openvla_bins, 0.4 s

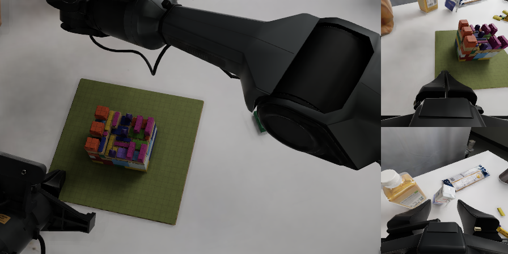R -57 -216 713, 20 -38 90, 97 22 -13, 61. L -184 72 709, 23 -38 90, 96 26 -14, 0. Camera 688, -2 -40 -92

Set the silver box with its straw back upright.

141 126 132 111 76 139 165 128 128 128 128 128 128 0
